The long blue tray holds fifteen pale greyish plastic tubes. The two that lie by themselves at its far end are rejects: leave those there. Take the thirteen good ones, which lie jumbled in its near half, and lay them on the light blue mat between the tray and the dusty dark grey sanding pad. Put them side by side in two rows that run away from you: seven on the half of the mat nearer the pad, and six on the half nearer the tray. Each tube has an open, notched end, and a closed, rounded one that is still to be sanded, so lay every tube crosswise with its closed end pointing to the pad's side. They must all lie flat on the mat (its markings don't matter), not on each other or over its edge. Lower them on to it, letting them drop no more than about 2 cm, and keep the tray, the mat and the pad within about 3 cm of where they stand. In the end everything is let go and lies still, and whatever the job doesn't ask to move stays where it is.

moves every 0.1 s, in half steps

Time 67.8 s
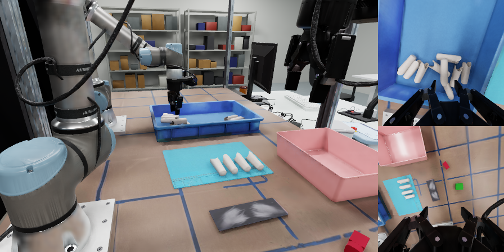C522 R551529347493600500501500400087 L484591515500600500546500411052

L498538500
L498540500
L500542500
L500544500
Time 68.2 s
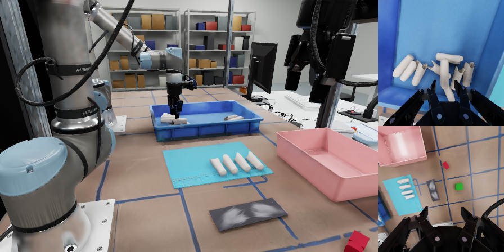C522 R551529347493600500501500400087 L484597515500600500546500411052

L500548500
L500550500
L500548500
L500538500500500500460
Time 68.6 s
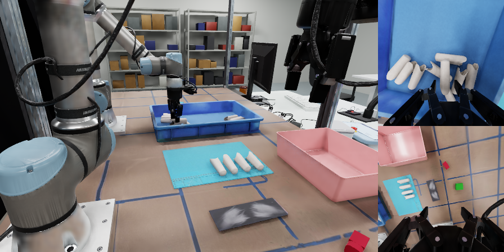C522 R551529347493600500501500400087 L484602515500600500546500411052

L498526500500500500460
L498516500500500500460
L498508500
L500504500500500500460
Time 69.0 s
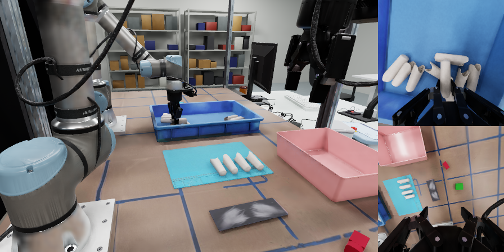C522 R551529347493600500501500400087 L484605515500600500546500411029

L500502500500500500471
L500502500500500502472
L498502500500500502472
hold
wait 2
